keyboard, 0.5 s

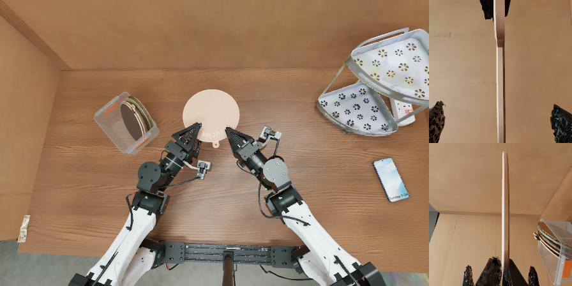R 1 658 215, -64 1 77, 0 100 -1, 4. L -93 655 219, 60 1 80, -1 100 0, 80. Camera 945, -6 96 27, 100 6 0

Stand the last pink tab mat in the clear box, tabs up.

R> x4
